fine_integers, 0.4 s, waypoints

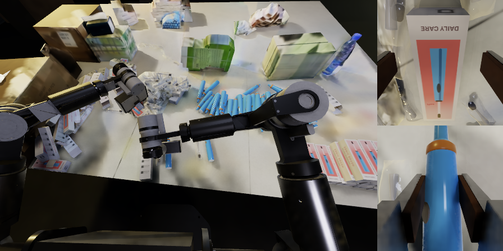R 488 -41 50, 47 5 -88, 11 -99 0, 23. L 690 140 69, 13 15 -98, -76 65 0, 61. Base. Head 0 46. Camera 208 -177 686, 52 5 -85, 2 -100 -5
48772,-4084,5015,-30155,-1696,-7561,2303,69043,13981,6858,-12332,26826,1270,6130,0,0,0,3,7980

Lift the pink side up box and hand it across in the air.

48824,-4048,4452,-30142,-1731,-7597,0,69152,14103,5846,-12308,26840,1253,6204,-3,2,0,-1,7974
